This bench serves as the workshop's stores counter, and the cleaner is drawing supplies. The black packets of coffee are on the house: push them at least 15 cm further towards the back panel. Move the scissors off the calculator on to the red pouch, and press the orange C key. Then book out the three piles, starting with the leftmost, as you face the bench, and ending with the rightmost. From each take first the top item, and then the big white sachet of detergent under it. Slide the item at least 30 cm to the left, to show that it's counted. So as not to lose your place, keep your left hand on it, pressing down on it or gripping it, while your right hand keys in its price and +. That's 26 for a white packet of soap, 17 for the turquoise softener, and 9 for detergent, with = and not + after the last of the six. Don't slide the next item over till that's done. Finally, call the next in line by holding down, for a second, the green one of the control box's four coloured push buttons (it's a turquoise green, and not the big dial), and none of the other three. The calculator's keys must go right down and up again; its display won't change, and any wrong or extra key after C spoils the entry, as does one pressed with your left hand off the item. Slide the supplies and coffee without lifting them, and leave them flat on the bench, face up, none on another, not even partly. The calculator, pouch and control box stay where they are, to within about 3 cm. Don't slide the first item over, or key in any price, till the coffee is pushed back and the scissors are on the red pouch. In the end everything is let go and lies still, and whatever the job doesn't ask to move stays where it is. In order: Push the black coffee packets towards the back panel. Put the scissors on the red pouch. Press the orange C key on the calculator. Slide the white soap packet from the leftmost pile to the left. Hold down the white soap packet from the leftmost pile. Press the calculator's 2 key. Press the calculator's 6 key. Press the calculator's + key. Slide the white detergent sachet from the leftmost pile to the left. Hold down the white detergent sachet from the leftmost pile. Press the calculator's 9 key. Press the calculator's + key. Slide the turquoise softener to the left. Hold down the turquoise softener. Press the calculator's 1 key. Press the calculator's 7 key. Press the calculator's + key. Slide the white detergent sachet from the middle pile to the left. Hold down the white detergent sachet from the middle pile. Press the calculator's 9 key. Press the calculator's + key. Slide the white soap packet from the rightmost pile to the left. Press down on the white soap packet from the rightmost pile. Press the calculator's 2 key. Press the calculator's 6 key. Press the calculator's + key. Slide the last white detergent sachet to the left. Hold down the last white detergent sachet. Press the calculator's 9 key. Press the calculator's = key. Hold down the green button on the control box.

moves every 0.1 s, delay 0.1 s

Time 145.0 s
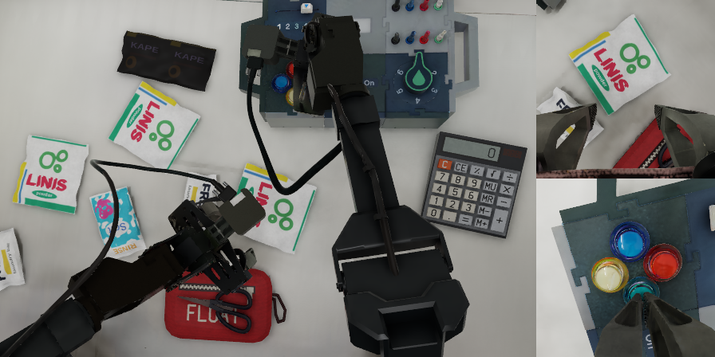C581 R487690305483598505523499597000 L457692241521596516438500579066

R507514493496500498500
R507514493497500498500
R507514494497500498500
R507513494497500498500
R507513494497500498500
R507514493497500498500
R507514493497500498500
R507513493497500498500
R508513494497500498500
R507513493497500498500
R507513494497500498500
R507513493497500498500
R507513493497500498500
R508513494497500498500
R508513494497500498500
R507515493496500498500
R507514493497500498500
R507513493497500498500
R507514493496500498500
R507513493497500498500
R508513494497500498500
R507514493497500498500
R508514494497500498500
R507513494497500498500
R507513494497500498500
R507514493497500498500
R502504497499501501500
R497494501500502504500
R492484506503503506500
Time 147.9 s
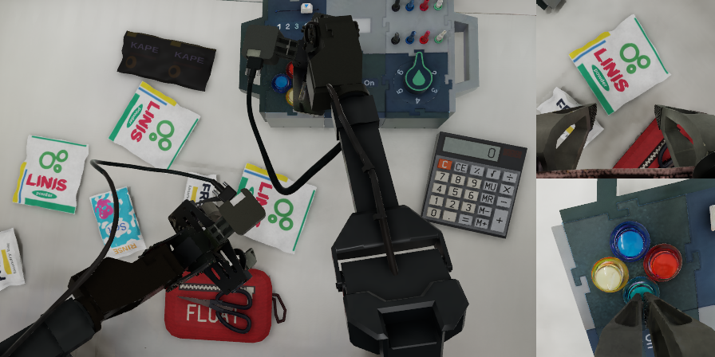C581 R487690305482598505523499597000 L457692241521596516438500579066

R487473510505503508500
R493452506507502506540
R499433499508501504540
R505441488506500502540
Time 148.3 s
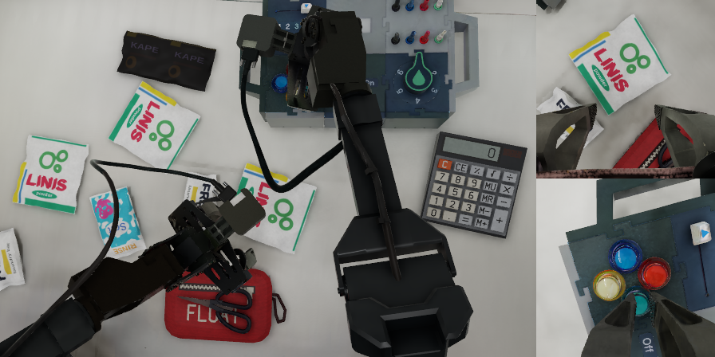C581 R484683307476597509526497597020 L457692241521596516438500579066

R507461479503500501538
R508477478501500501524
R508483482501500500511
R507487488
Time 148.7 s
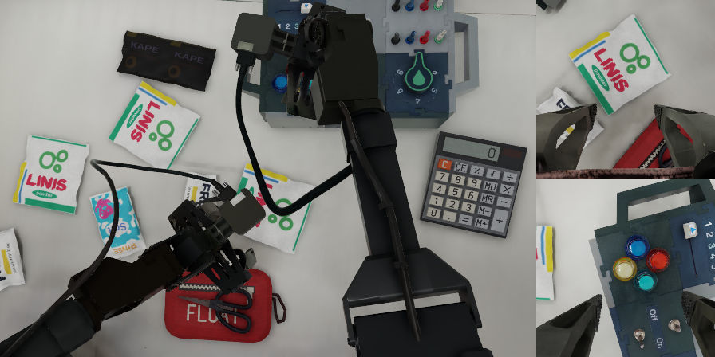C581 R485671301474596511526495596066 L457692241521596516438500579066

R507492490
R507496490500500500500
R507497491
R506496492500500500500
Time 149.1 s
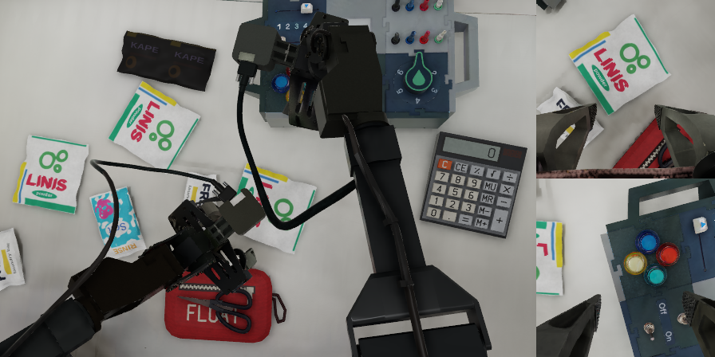C581 R486670297474596511526496597067 L457692241521596516438500579066

R507497492
R507498492500500499500
R506497493
R505496496
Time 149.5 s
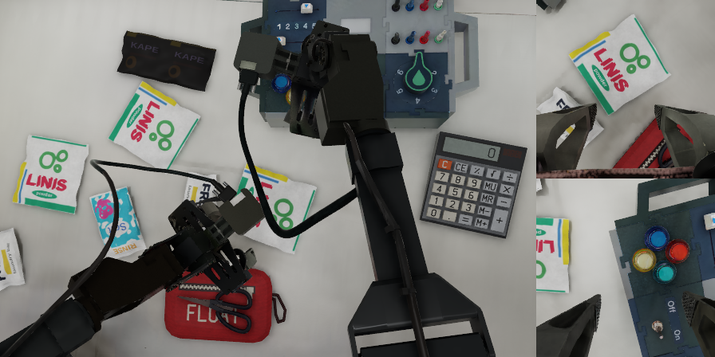C581 R486671294475596509526497597067 L457692241521596516438500579066

R506495498
R505494499
R506495499
R506495500
R506495500
